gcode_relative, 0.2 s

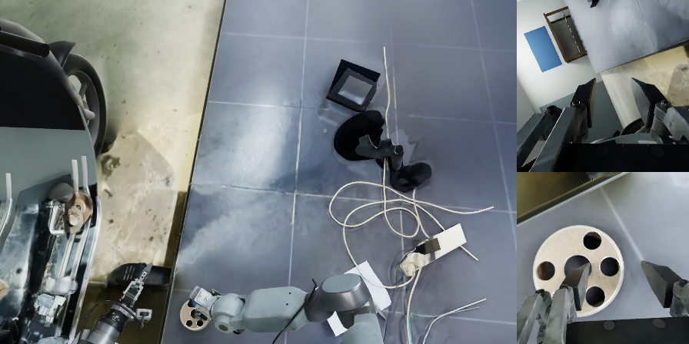R 314 182 206, 24 39 -89, 86 -52 1, 59. L 367 302 479, 89 -38 -26, -10 39 -92, 37. Camera 79 -36 1670, 45 1 -89, -1 -100 -2

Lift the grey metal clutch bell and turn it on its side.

T1 G91 G1 X1.3 Y2.0 Z-5.6 A0.0 B0.0 C0.0 S57.8
T2 G91 G1 X0.0 Y0.0 Z0.0 A0.0 B0.0 C0.0 S35.6
